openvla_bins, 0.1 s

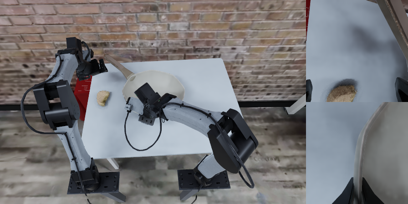R -42 55 830, -33 18 93, 30 -91 28, 8. L -286 -148 936, 22 9 97, 94 -28 -19, 98. Camera 829, -2 -54 -84

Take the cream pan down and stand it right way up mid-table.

127 130 130 128 126 128 0 128 136 124 121 126 137 255
